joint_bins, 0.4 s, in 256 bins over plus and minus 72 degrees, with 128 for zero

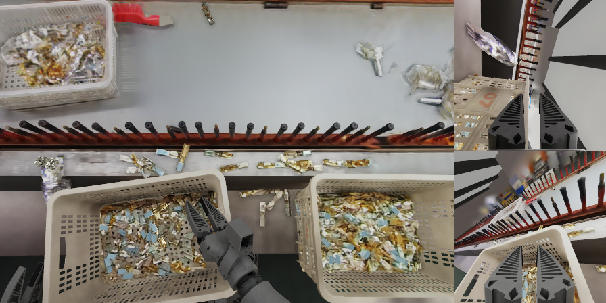R joints -89 -27 4 -161 83 -48 -37, 365 -21 316, 69 53 -49, 23 -81 -55, 38. L joints 120 16 -37 -92 -107 51 -63, 190 425 279, 98 -20 8, -4 20 98, 43. Camera 329 -97 1004, 27 -2 -96, 0 -100 2

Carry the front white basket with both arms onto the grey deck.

99 138 152 129 124 142 166 84 128 128 128 128 128 128 128 91
